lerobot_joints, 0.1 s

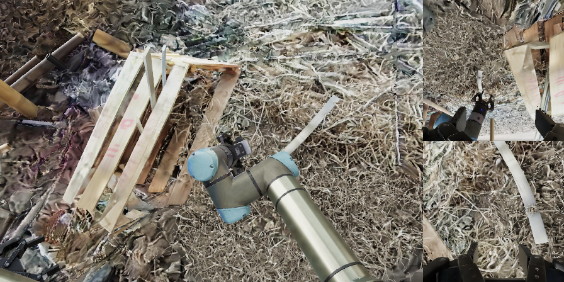R joints 123 -79 102 -134 -108 -83, 497 179 212, 45 -9 -89, -83 -41 -38, 56. L joints 168 -85 67 -40 -133 134, 127 573 470, 59 -52 -62, 66 75 0, 88. Camera 156 -5 1124, 37 27 -89, 11 -96 -25
{"right_j1.pos": 122.5, "right_j2.pos": -79.1, "right_j3.pos": 101.9, "right_j4.pos": -133.8, "right_j5.pos": -108.3, "right_j6.pos": -83.2, "right_grip.pos": 63, "left_j1.pos": 168.0, "left_j2.pos": -84.9, "left_j3.pos": 67.2, "left_j4.pos": -39.9, "left_j5.pos": -132.8, "left_j6.pos": 134.0, "left_grip.pos": 100}

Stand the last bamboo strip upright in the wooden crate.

{"right_j1.pos": 124.6, "right_j2.pos": -75.2, "right_j3.pos": 108.4, "right_j4.pos": -139.7, "right_j5.pos": -123.2, "right_j6.pos": -89.7, "right_grip.pos": 64, "left_j1.pos": 168.0, "left_j2.pos": -84.9, "left_j3.pos": 67.2, "left_j4.pos": -39.9, "left_j5.pos": -132.8, "left_j6.pos": 134.0, "left_grip.pos": 100}
